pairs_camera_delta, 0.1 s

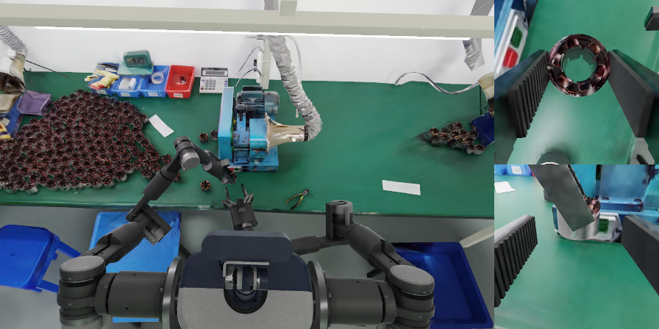R -53 97 1231, -25 -69 68, 97 -21 15, 62. L -69 53 1256, 43 36 83, 30 81 -51, 42. Camera 1187, 1 -53 -85

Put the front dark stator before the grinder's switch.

R: position x=-4 y=-4 z=+5 rotation rx=-0.1 ry=-0.7 rz=-0.9 grip=-1 | L: position x=-3 y=-5 z=-1 rotation rx=+0.3 ry=-0.4 rz=-0.6 grip=-42
